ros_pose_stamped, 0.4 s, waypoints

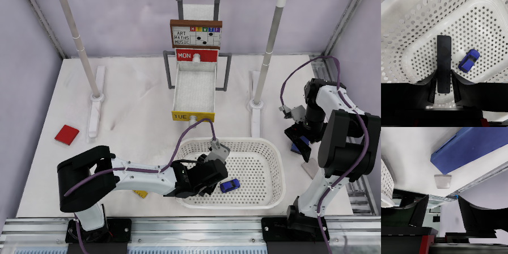R 236 -400 79, -20 -11 -97, 48 -88 0, 80. L 163 -44 36, 55 -38 -74, -57 -82 0, 35. Camera -175 0 944, 51 2 -86, 0 -100 -2
right_pose: {position: {x: 0.2355, y: -0.3997, z: 0.0790}, orientation: {x: 0.963, y: 0.245, z: -0.112, w: 0.030}}
right_gripper: {position: 0.0800}
left_pose: {position: {x: 0.1634, y: -0.0440, z: 0.0363}, orientation: {x: 0.891, y: -0.279, z: 0.341, w: 0.108}}
left_gripper: {position: 0.0351}

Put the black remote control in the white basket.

right_pose: {position: {x: 0.2354, y: -0.3998, z: 0.0790}, orientation: {x: 0.962, y: 0.245, z: -0.113, w: 0.030}}
right_gripper: {position: 0.0808}
left_pose: {position: {x: 0.1627, y: -0.0411, z: 0.0296}, orientation: {x: 0.891, y: -0.279, z: 0.343, w: 0.106}}
left_gripper: {position: 0.0000}
